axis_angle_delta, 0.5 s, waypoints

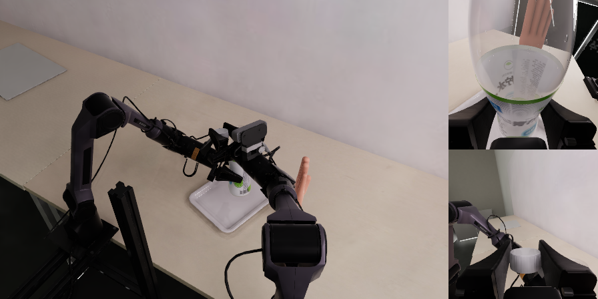R 271 21 336, 33 94 6, 94 -32 -12, 40. L 338 -4 138, 22 -93 -31, -95 -28 16, 59. Camera -334 -387 970, 60 40 -69, 54 -84 -1

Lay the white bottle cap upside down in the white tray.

right position: -0.4 0.0 -12.4; rotation: -0.77 -0.63 0.05 53.4; gripper: 3.6
left position: 6.6 2.3 -4.9; rotation: 0.55 -0.61 0.57 10.1; gripper: 5.5
